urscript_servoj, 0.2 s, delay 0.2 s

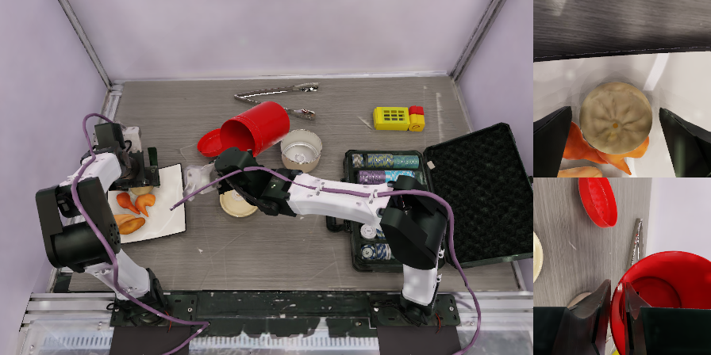R joints 63 108 81 -5 25 -58, 323 111 181, 72 50 -49, 55 1 83, 11. L joints 15 93 54 -23 4 7, 333 386 40, 46 5 -89, 11 -99 0, 81. Camera -178 8 943, 50 3 -86, 0 -100 -3
servoj([1.0982, 1.8773, 1.4075, -0.0934, 0.4343, -1.0089]) # right
rq_move(223) # right
servoj([0.2581, 1.6295, 0.9413, -0.4076, 0.0699, 0.1293]) # left
rq_move(18) # left

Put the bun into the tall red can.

rq_move(255) # right
servoj([0.2577, 1.6294, 0.9068, -0.3765, 0.0726, 0.1289]) # left
rq_move(19) # left
